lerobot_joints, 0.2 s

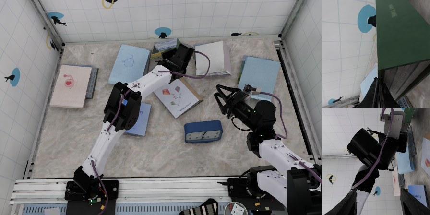R joints 9 60 13 45 -33 90, 301 -176 202, 77 64 -2, -2 -1 -100, 48. L joints -39 145 124 -21 -45 48, 566 7 104, 85 24 -48, -42 -26 -87, 2. Camera -172 -7 943, 49 5 -87, 0 -100 -5
{"right_j1.pos": 8.8, "right_j2.pos": 60.1, "right_j3.pos": 13.1, "right_j4.pos": 45.5, "right_j5.pos": -32.9, "right_j6.pos": 90.0, "right_grip.pos": 52, "left_j1.pos": -39.2, "left_j2.pos": 145.1, "left_j3.pos": 123.5, "left_j4.pos": -21.5, "left_j5.pos": -45.0, "left_j6.pos": 48.4, "left_grip.pos": 2}

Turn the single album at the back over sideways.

{"right_j1.pos": 8.8, "right_j2.pos": 60.1, "right_j3.pos": 13.1, "right_j4.pos": 45.5, "right_j5.pos": -32.9, "right_j6.pos": 90.0, "right_grip.pos": 53, "left_j1.pos": -39.1, "left_j2.pos": 144.0, "left_j3.pos": 124.2, "left_j4.pos": -21.4, "left_j5.pos": -44.4, "left_j6.pos": 48.8, "left_grip.pos": 0}
